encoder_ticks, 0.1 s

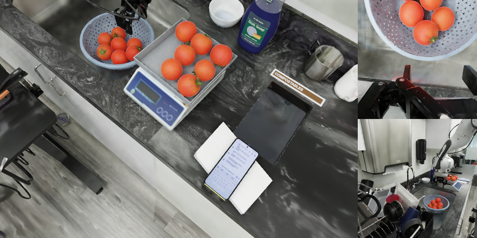R joints -5 33 -22 -116 22 146 39, 536 -270 67, 2 0 -100, 99 14 2, 72. Camera 135 -717 672, 35 22 -91, 63 -78 6
1995,2428,1800,726,2296,3715,2494,72

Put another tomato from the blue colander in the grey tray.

2008,2464,1808,718,2327,3748,2542,72
